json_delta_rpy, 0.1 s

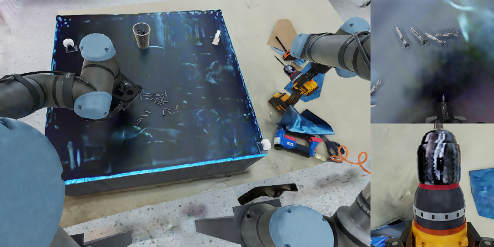R 538 -691 -39, 0 -1 -100, 48 -88 1, 62. L 479 103 15, 0 0 -100, -73 68 0, 4. Camera 72 -6 745, 39 -15 -91, -16 -98 9

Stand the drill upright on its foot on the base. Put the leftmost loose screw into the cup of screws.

{"right": {"position": {"x": 0.4, "y": -0.4, "z": 2.5}, "rotation": {"roll": 0.2, "pitch": -0.1, "yaw": 0.0}, "grip": 0.52}, "left": {"position": {"x": -0.3, "y": 0.0, "z": 0.6}, "grip": 0.00}}
